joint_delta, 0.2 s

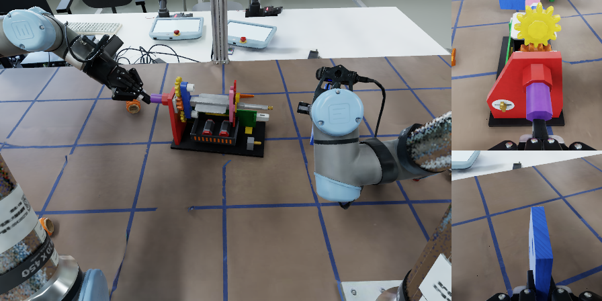R joints 96 -74 140 -204 -111 16, 522 -276 135, 72 -26 -64, -34 -94 1, 13. L joints -75 -116 -94 -87 48 -233, 589 214 145, -14 -73 -67, -98 19 0, 0. Camera -16 -11 612, 65 0 -76, -2 -100 -2

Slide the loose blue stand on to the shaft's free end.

R627515477531441558487 L500500500500500500501
